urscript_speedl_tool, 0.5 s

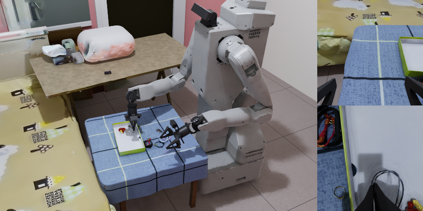R -155 1239 1552, 6 91 -41, -99 -1 -17, 2. L 35 1164 1341, -87 38 -32, -35 0 94, 89. Camera 1299, 0 56 83, 100 0 0

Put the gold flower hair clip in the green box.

speedl(in_tool([-0.029, 0.004, 0.066, 0.00, 0.00, 0.00]), a=5) # right
rq_move(255) # right
speedl(in_tool([0.000, 0.000, 0.000, 0.00, 0.00, 0.00]), a=5) # left
rq_move(2) # left
